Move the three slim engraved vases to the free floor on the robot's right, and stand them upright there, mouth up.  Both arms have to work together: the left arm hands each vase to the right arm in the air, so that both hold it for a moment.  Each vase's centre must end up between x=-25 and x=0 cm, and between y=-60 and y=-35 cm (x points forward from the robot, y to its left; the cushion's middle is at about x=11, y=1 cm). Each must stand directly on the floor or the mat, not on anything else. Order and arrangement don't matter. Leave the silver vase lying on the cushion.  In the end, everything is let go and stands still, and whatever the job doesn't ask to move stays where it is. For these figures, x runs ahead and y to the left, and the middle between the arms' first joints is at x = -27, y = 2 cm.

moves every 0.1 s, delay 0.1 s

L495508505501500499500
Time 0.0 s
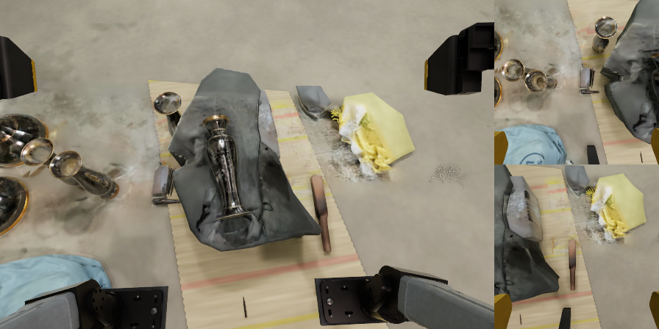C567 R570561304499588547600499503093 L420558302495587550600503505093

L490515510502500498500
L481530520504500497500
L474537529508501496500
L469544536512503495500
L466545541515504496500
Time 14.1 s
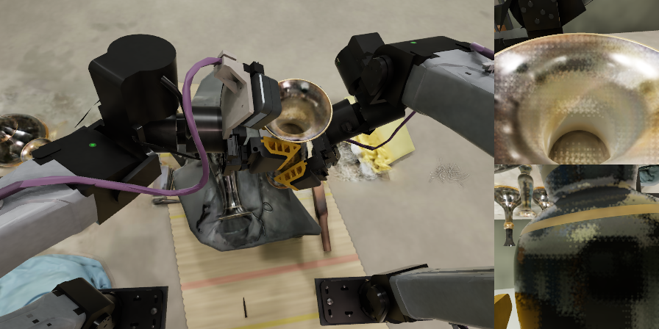C567 R508593294415550481519495402093 L514571292598517512511504401043

R502496500503502500500 L495528511491492508490
R502496500503502500500 L497521507494494506490
R502496500504502500500 L498512504496496504490
R502496500503502500500 L499505502
R502498501
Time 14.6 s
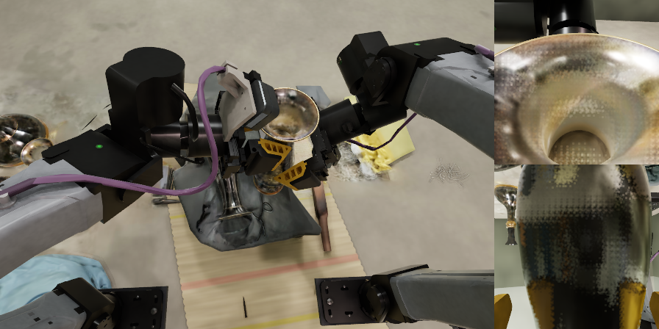C567 R508591293415550484518498402093 L513578295595526518519498402043

R502500502 L501498499
R501502502 L501498498
R501502501 L501498498
L501498498
L501498498
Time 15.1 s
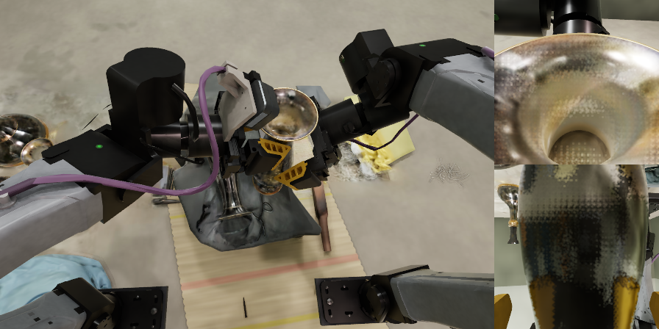C567 R508591294415550484517498401093 L513578295595526518519498402043

L501498498
L501498498
L501498498
L501498499
R500500500500500500460 L501498499
R500500500500500500460 L501498499
R500500500500500500474 L501498499
R500500500500500500486 L500498499
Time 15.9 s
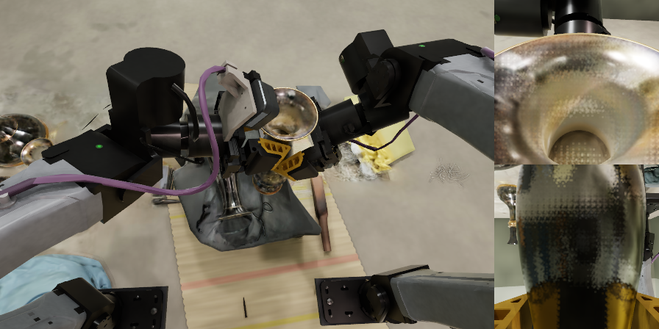C567 R508591293415550484517498401060 L513578295595526518520498402043

R500500500500500500487 L500498499
R500500500500500500487 L501499498
L501499498
L500499499
L500499499
hold
L501499499500501500533
L500499499500501500533
L500501500500500500522
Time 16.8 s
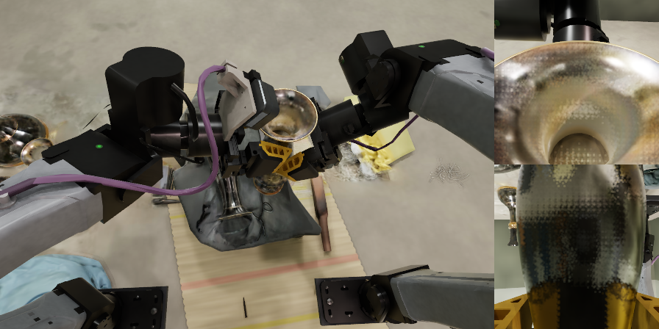C567 R509593293417553484517497401060 L513576295596523517517500402074

R497492501500499504490 L498506501498499502500
R496491501500499505490 L498507501497498503500
R496491501500499505490 L498508501497498503500
R505491503500502505490 L488508498497496503506
R515491504500505504490 L477508496497493503506
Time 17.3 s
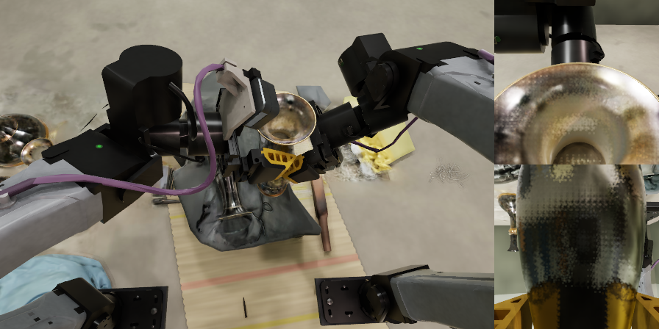C567 R509594293417553484517497401060 L513576295596522516517500401077

R535495507500511503490 L456509493497488503516
R551499507500514502490 L439515493496484503513
R561505505500515502490 L433528508494483504507
R564510502499514502490 L435538521492484505500
R564514499498513502490 L439548531490487506500
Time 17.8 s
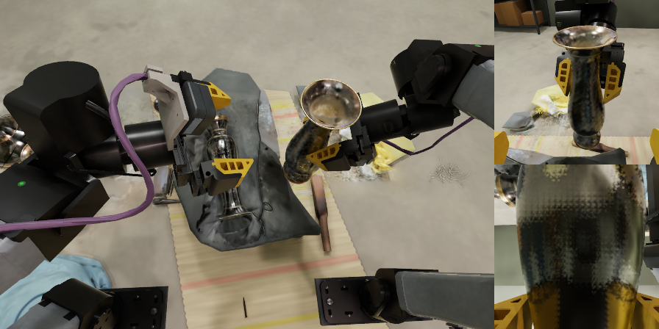C567 R530594302415552506494502400060 L491574297591520537538504407092

R563519499496512502490 L441552532490490505500
R562520497496512502490 L442552529491492504500
R562520496497512501490 L442550526492492503500
R563519495497512501490 L442547521493493502500
R563519495497512500490 L441544519494493501500
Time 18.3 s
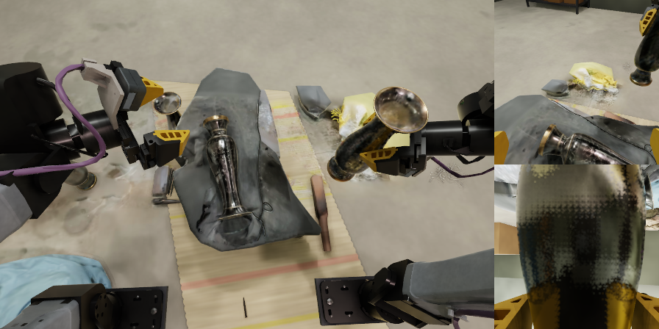C567 R559603306418549528469501405060 L464589313580528554556499417092

R562521492496512500490 L439541516495493501500
R560523488495511501490 L438536516497492501500
R559525485495512502490 L438533514498492501500
R558527483495512502490 L438535511498492501500
R555529481495512502490 L437537507497492500500
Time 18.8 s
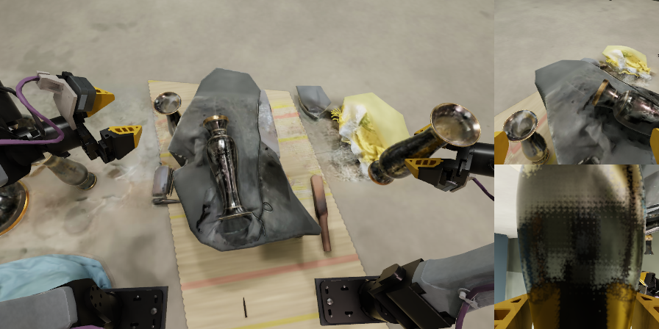C567 R588614306427549547447502415060 L436603322568532566570498429092

R555532481495512502490 L437539503496492500500
R553537482496513502490 L437540499496492499500
R552542483496514502490 L438540496496491498500
R549547485496514502490 L439542492496491498500
R547550488496515502490 L441542489496491497500
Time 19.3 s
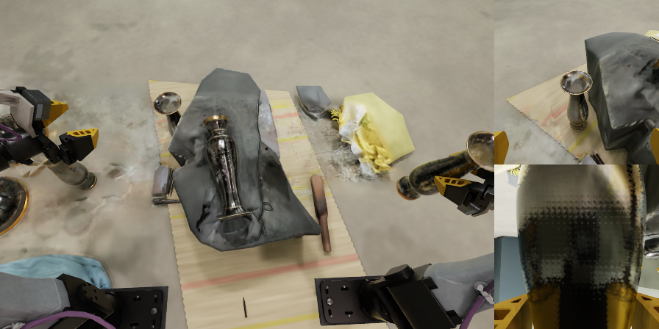C567 R612630301439549562429502429060 L406617325553536577582501443092

R544553491496516503490 L442543485496491497500
R543555492496517503490 L443544482496490496500
R541557495497518504490 L444546478495490495500
R541558498499519504490 L446548475495490495500
R537559500500520504490 L448550473495490495500
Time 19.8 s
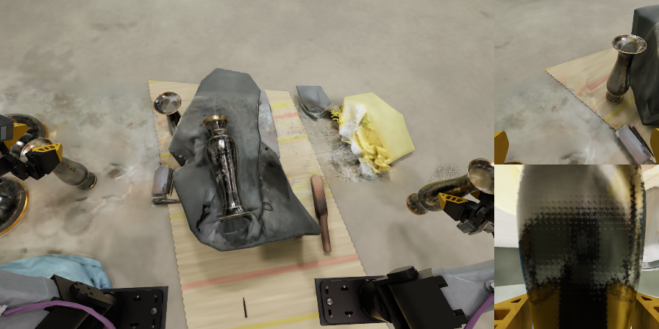C567 R630654298453551572416501445060 L377631320538538584591504458092

R535559501500520504490 L450551470495489495500
R526551501500515503490 L459548471495490494500
R520544502501511503490 L467545473495491494500
R513533502501507502490 L477538478495494494500
R507526501501505502490 L484534482495495494500
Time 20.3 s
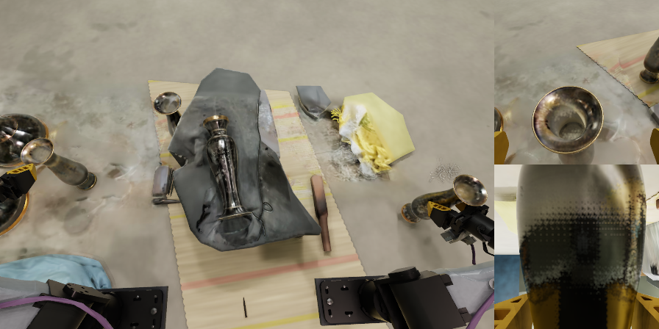C567 R639676298465552578409500460060 L356644312525539589596505471092

R503519500501503503490 L491530485495497494500
R501515499501502503490 L497528486495497493500
R500509499501502503490 L503526487495498492500
R498503499501502504490 L508524488495498491500
R497500499501502504490 L509522490495499492500
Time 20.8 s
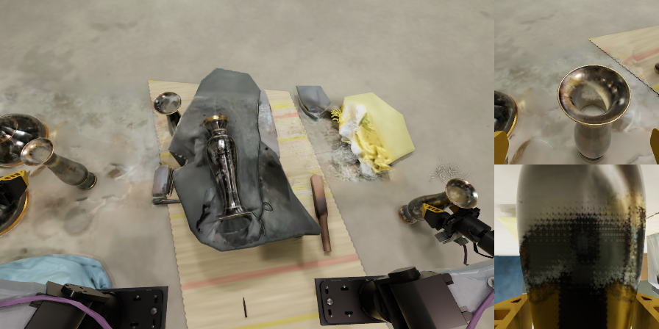C567 R640682299467552578408501461060 L351646310521540589596507474092

R497500499501502504490 L510521491495499492500
R497500498501502504490 L510521491495499492500
R497500498501502504490 L510521491495499492500
R497500498501502504490 L509518491496499492500
R496501498500501504490 L507512493497500494500
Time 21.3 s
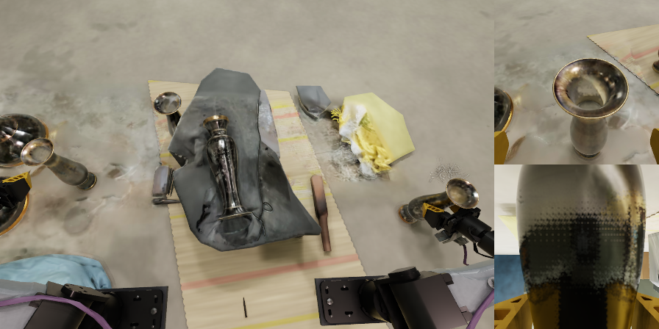C567 R641681299467551579408500462060 L352650309522541588597502475092

R496501498 L504505496498500497500
R497500499 L502501499
R498499500
R498499500
R498499500 L500498501
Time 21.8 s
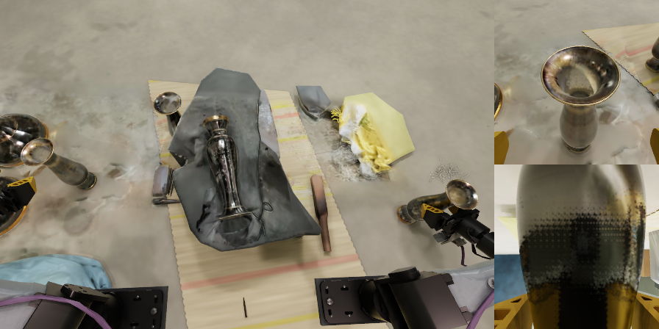C567 R640682298467551580407499462060 L353652307524542588597498475092

L500498501
L500498501
hold
L500498501
L500498501
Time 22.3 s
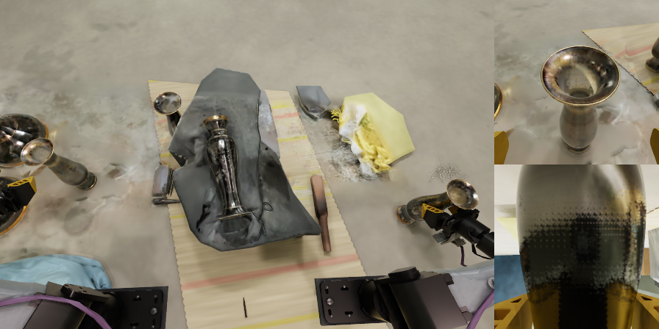C567 R640682298466550579407497462060 L353652307524542588597498475092

hold
R500502500 L501505505
R500505500 L502512509501502500500
R500506500 L505526518501503500500
R499507500 L507539525501505500500
R499506500 L512545534501507500500
R499506500 L512544540501507501500
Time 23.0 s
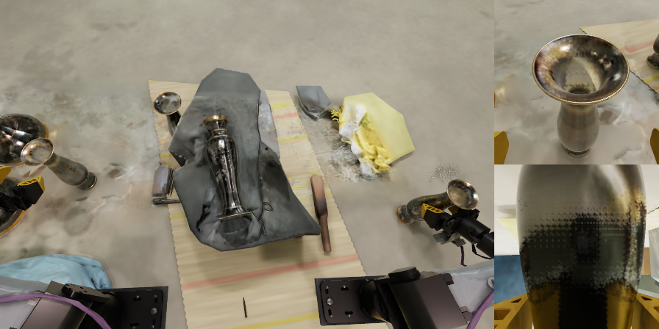C567 R640682298466550580407497462060 L356662313528542586595496470092

R498506500500500499533 L509532538501506502493
R498506500500500499533 L507522535501505502493
R498508499499499498522 L504512528501504502489
R498511497497499498500 L502508522501503501493
R498512496496499498500 L502507514
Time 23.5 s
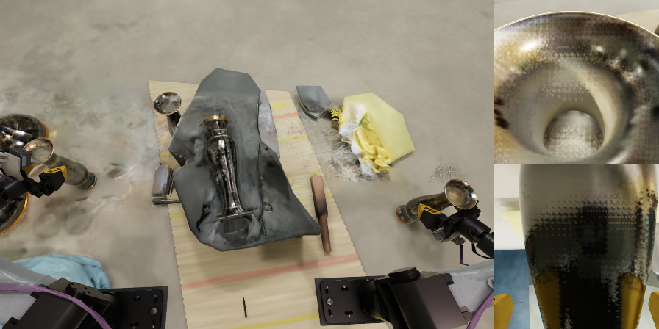C567 R640681299466547582407497463092 L359670325535542584592499462080

R499510497496499497500 L502507507
R502504493497500497500 L503507503
R503499488497502497500 L502507502
R504493482497504498500 L502507502
R506486477498505498500 L502507502
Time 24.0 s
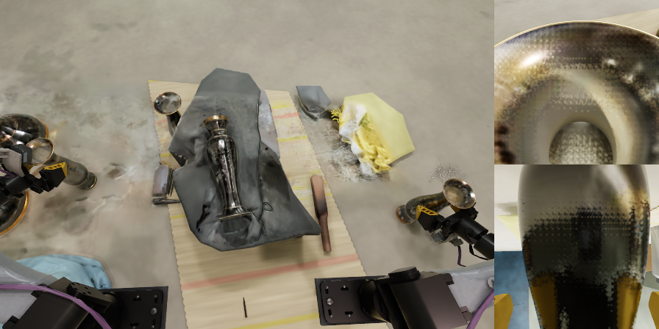C567 R639683297467548581407496464092 L359671326536542583592498462080

R513478477498506497500 L502506502
R519470479499506494500 L501503503
R520465479499506493500 L500500503
R518465477499506493500 L499498502
R515463472499507494500 L498499501501500501460
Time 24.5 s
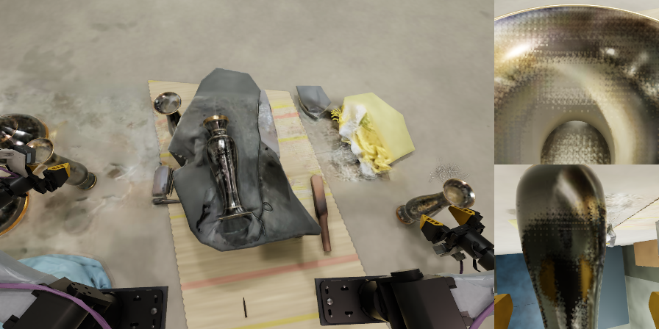C567 R640678288474548584404493474092 L360672327536542583592497462080

R513460466499508495500 L499499500501500501460
R506451471499506495500 L499499500500500501469
R500443478498504495500 L500500499500500500481
R490437490498501497500 L500500499500500500481
R485435496 L500500499500500500481
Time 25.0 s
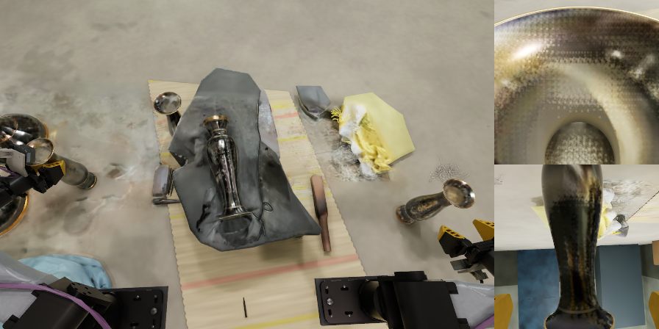C567 R642663278485548586401497484092 L360672327536542583592498462048

R480438501498498499500 L500489499
R475441504498497500500 L500478499
R467448511498492501500 L507455499
R461453518498487502500 L513433500501501501490
R454460524497484502500 L518410503502502501490
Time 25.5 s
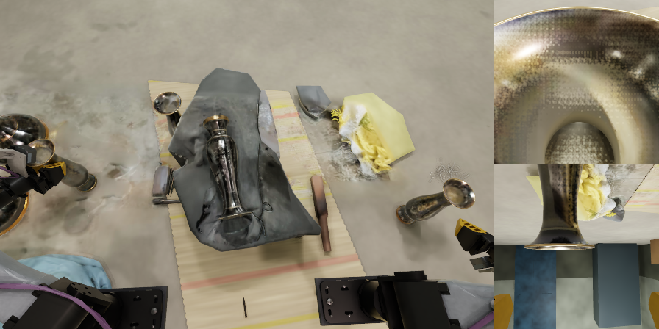C567 R635643281482549585402500479092 L363671324535546581593495463048

R449463524497483502500 L518391511506504502490
R447464522497483502500 L519382514509505502490
R449464520498484501500 L524384511509505500490
R448466518498484500500 L529392505507505498490
R446467516497484500500 L534398501505505495490
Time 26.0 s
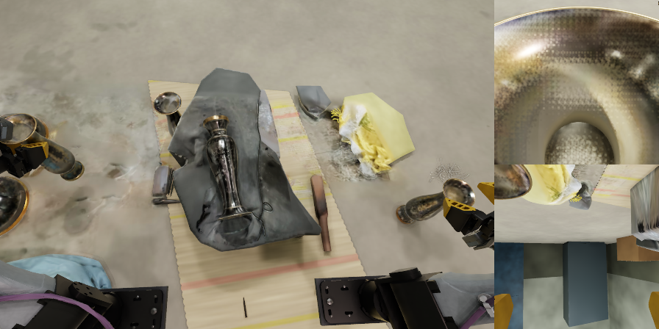C567 R618632292464549579409499459092 L369637328535547581591502460048

R445467514497484500500 L539401498504505494490
R445467512497484500500 L542401497504505494490
R444469509497485501500 L549403491504505495490
R443470506497485501500 L554407487504505495490
R442471503497485501500 L562416479503508495490
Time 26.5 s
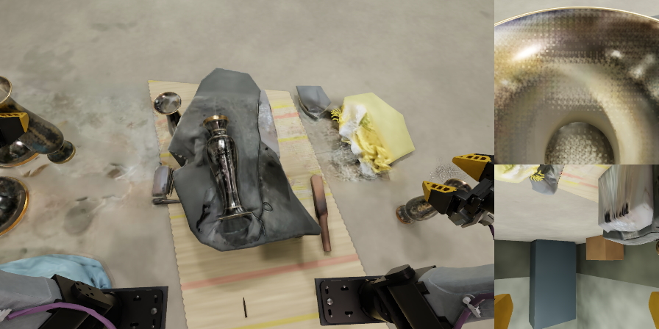C567 R599621300449550570420501440092 L381606328539546579589501455048

R442471501497485502500 L567424474503512495490
R442472499496486502500 L574437466503515495490
R442473497496486502500 L579445461503518495490
R441473494496486502500 L584454456504520495490
R442474492496487502500 L587459453505520495490
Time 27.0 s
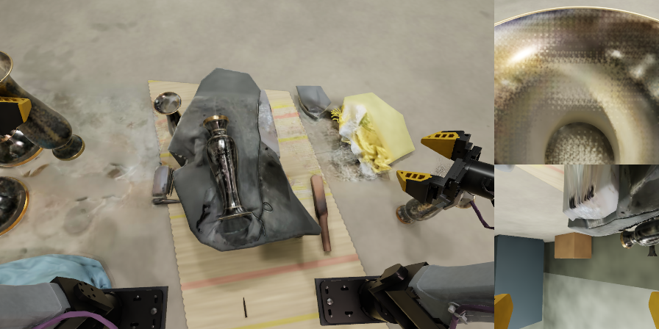C567 R578611303435550557435502424092 L404588319551548571582499442048

R442475490496487502500 L589464453506520494490
R443475488496487502500 L590466454506520494490
R444475485496487502500 L589468460506519493490
R444476483496487503500 L589471463506519493490
R445477480496487503500 L587475468505517492490
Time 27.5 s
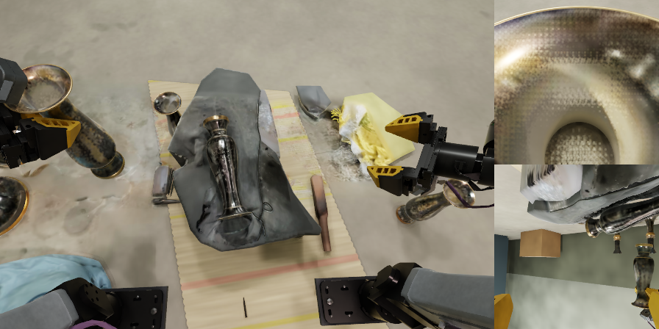C567 R557603302425551542452503412092 L437582304567549555563500423048

R446477478496487503500 L584478473504516492490
R447477476496487503500 L580481482504514493490
R448477474496486503500 L575482490505512494490
R449479474496486503500 L573484498505510494490
R452479476496487502500 L573483504507509494490
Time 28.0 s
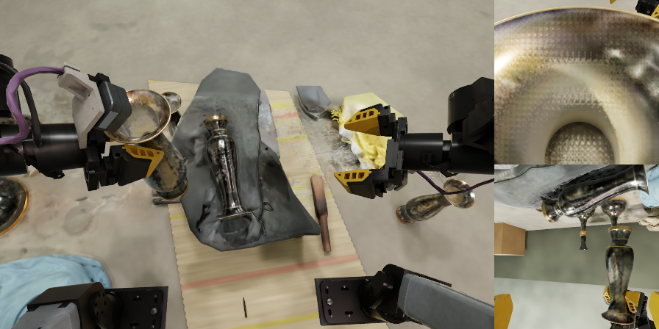C567 R535595296417551523474501403092 L472582293581549532540494409048

R461483485497488502500 L574481508508509494490
R469486495500489501500 L575480512509509494490
R475488505502490501500 L567480515509507493490
R476490510503489501500 L560474517511505492490
R477492509504489501500 L548463519514504490490
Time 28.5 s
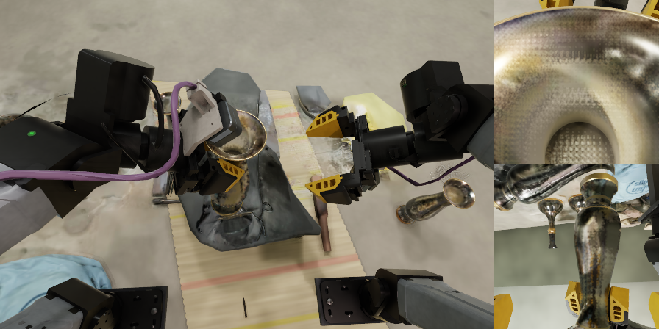C567 R522593292414551504492494401092 L500590290583554513523487404048

R477491508505488501500 L541455520516503489490
R479491505506489501500 L533454518516502488490
R480490504506489502500 L528456514515503488490
R482491502506490502500 L520459512514502489490
R482491501506490502500 L514459512513501489490
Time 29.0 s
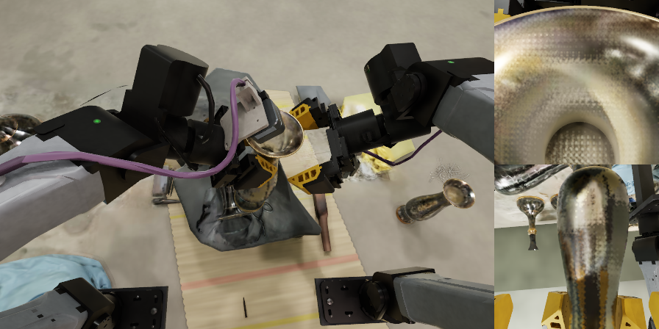C567 R514593294415551492506493400092 L510590292584553511519489402048

R484491500505491502500 L511458511513500489490
R486491499505492502500 L511458511513500488490
R489491499504494502500 L511457511514501488490
R491491498504494502500 L511458510514501489490
R494491498504496502500 L509460509513501489490
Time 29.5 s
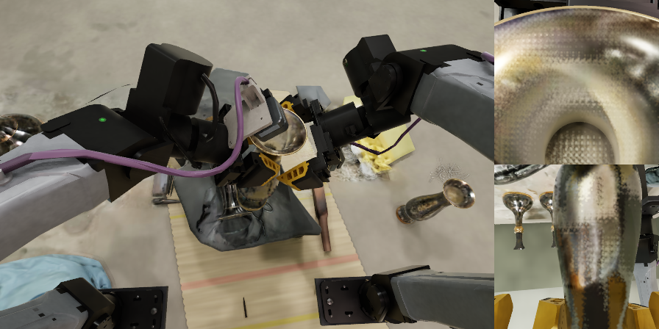C567 R509594294415551486514495401092 L511588293585552512520491402048

R496491498503497502500 L507467506511501491490
R497491497502498502500 L504476503508501493490
R497491497502498502500 L502483500505501495490
R497491497502498502500 L502489500503501497490
R497492497502498502500 L501494499502501498490
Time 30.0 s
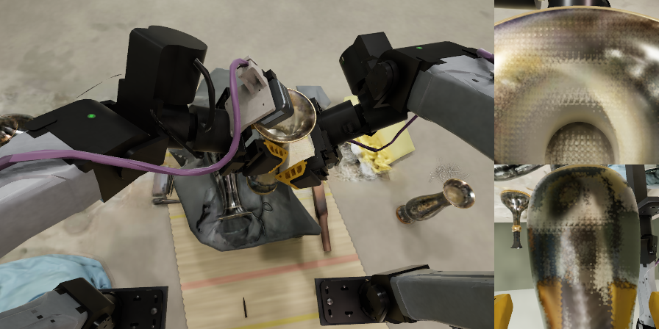C567 R508593295415551485515497401092 L512580295588544517520498402048

R498493497 L501498499
R499495497
R500496498
R500497499
R500497499
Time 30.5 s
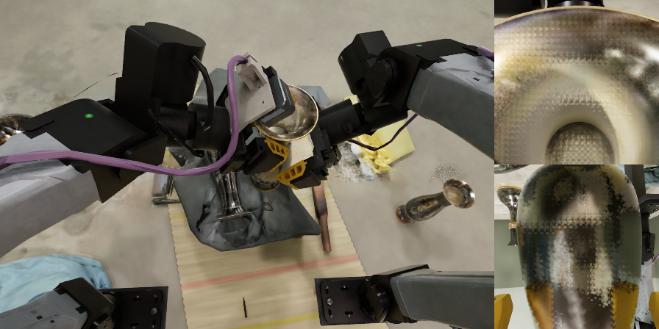C567 R508592294415550484517497401092 L513579295589543517519499402048

R500497499
R500497500
R500498500
hold
hold
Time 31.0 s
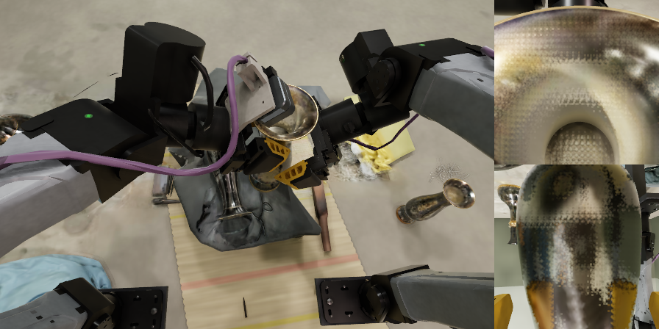C567 R508591294415550484517498401092 L513579295589543517519499402048

hold
R500500500500500499460
R500500500500500499460
R501500500500500499474
R501501500500500499481
R501501500500500500481
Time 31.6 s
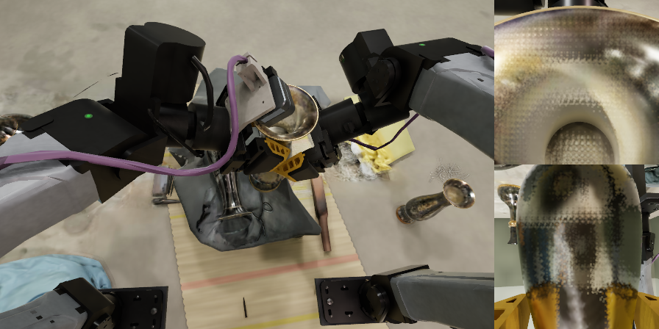C567 R508591294415550484517498401066 L513579295589543517519499402048

R501501500500500500481
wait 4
L500502499499500500527
L500502499499500500527
L499503499499500501520
R498497501 L497514499495499504500
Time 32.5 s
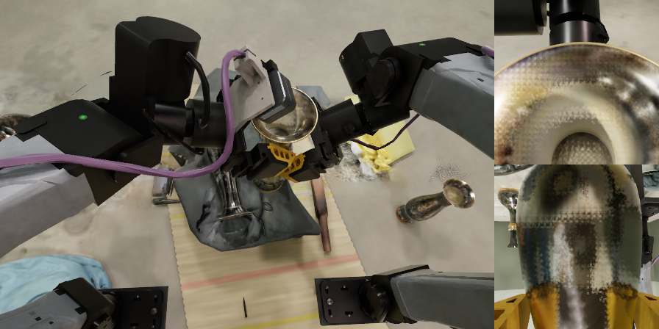C567 R509592293416552484517498402066 L513574295591537517517503402073

R498497501 L497520500493499506500
R498497501 L497519500493499506500
R508497502499504502490 L488519498493497506506
R517497503500507502490 L480516496494495505506
R537498506500512502490 L463513492496491504513
